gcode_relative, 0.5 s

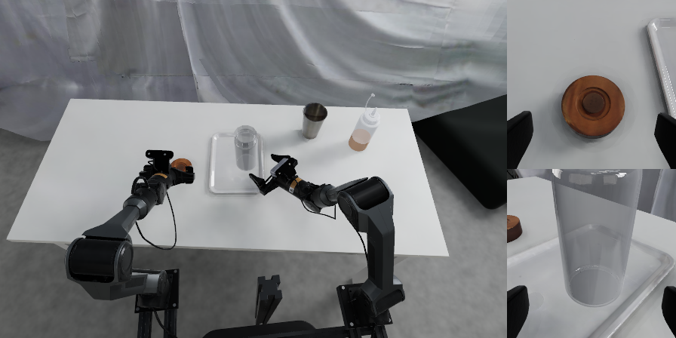R 395 9 73, 62 73 -29, 76 -65 0, 99. L 352 299 99, 73 2 -69, 2 -100 -1, 98. Camera -128 12 950, 50 3 -86, 7 -100 0

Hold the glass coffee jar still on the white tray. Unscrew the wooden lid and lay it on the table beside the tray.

T1 G91 G1 X0.0 Y0.0 Z0.0 A0.0 B0.0 C0.0 S99.6
T2 G91 G1 X0.9 Y-0.3 Z-0.6 A0.0 B0.0 C0.0 S99.6
